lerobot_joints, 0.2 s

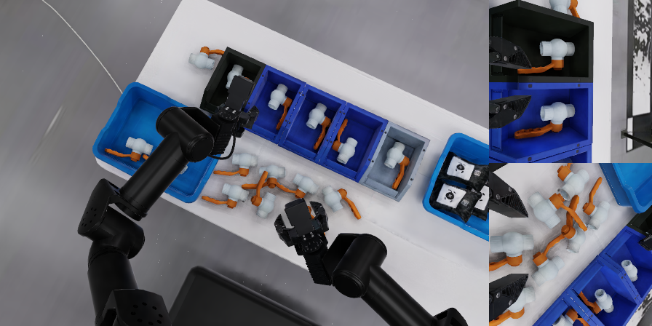R joints -46 -26 72 -109 -79 58 -46, 388 59 80, 44 34 -83, 75 -65 13, 84. L joints -31 36 -23 -84 67 59 31, 582 308 77, 57 1 -82, 1 -100 0, 43. Camera 210 125 1410, 17 8 -98, 45 -89 0
{"right_j1.pos": -46.5, "right_j2.pos": -26.5, "right_j3.pos": 72.4, "right_j4.pos": -108.6, "right_j5.pos": -78.7, "right_j6.pos": 57.5, "right_j7.pos": -46.5, "right_grip.pos": 78, "left_j1.pos": -30.7, "left_j2.pos": 36.3, "left_j3.pos": -22.8, "left_j4.pos": -84.3, "left_j5.pos": 66.8, "left_j6.pos": 58.9, "left_j7.pos": 30.7, "left_grip.pos": 39}

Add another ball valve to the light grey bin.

{"right_j1.pos": -46.5, "right_j2.pos": -26.3, "right_j3.pos": 72.9, "right_j4.pos": -109.0, "right_j5.pos": -78.1, "right_j6.pos": 57.6, "right_j7.pos": -46.3, "right_grip.pos": 79, "left_j1.pos": -31.2, "left_j2.pos": 35.8, "left_j3.pos": -23.6, "left_j4.pos": -82.9, "left_j5.pos": 65.6, "left_j6.pos": 57.9, "left_j7.pos": 29.6, "left_grip.pos": 39}
